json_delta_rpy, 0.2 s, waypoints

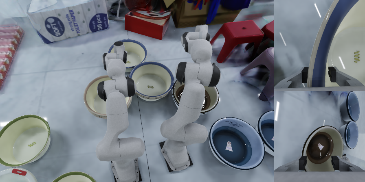R 476 -532 272, -49 3 -87, -87 3 49, 53. L 738 20 101, -1 -1 -100, 85 -53 -1, 38. Camera -264 163 1293, 52 -15 -84, -27 -96 0

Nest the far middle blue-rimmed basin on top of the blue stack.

{"right": {"position": {"x": 0.0, "y": 0.3, "z": 0.0}}, "left": {"position": {"x": 2.4, "y": -0.4, "z": -1.2}, "rotation": {"roll": 0.5, "pitch": -0.3, "yaw": 0.0}, "grip": 0.00}}
